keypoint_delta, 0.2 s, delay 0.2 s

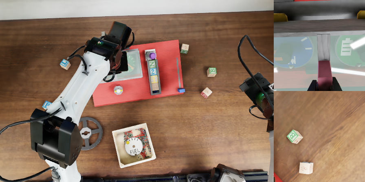R 384 665 254, 20 80 57, 69 29 -66, 88. L -78 737 377, -6 94 32, 99 1 16, 11. Camera 895, 1 93 36, 100 -1 0

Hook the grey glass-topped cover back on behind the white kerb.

R500500500497498503503501497 L500496502490499499512499503
